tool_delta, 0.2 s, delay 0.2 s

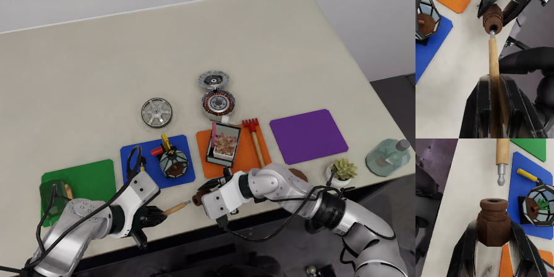R -7 648 211, -78 63 2, -35 -46 82, 30. L -94 596 154, 59 77 25, 62 -23 -75, 9. Camera 712, 0 88 48, 100 0 0

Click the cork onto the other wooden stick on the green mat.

R510509500497498498470 L500499499500500500491
